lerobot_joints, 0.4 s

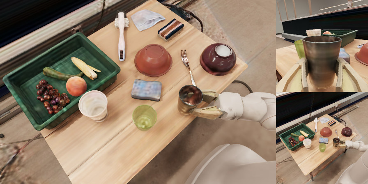R joints -74 91 71 118 -81 -18 -193, 347 -23 70, 75 66 3, 66 -75 -6, 68. Camera 297 271 618, 33 -31 -89, -69 -72 -1
{"j1.pos": -73.9, "j2.pos": 91.0, "j3.pos": 70.8, "j4.pos": 117.7, "j5.pos": -80.9, "j6.pos": -17.7, "j7.pos": -193.1, "grip.pos": 42}

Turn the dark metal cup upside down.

{"j1.pos": -72.1, "j2.pos": 83.8, "j3.pos": 73.5, "j4.pos": 117.9, "j5.pos": -70.7, "j6.pos": -15.7, "j7.pos": -179.3, "grip.pos": 17}
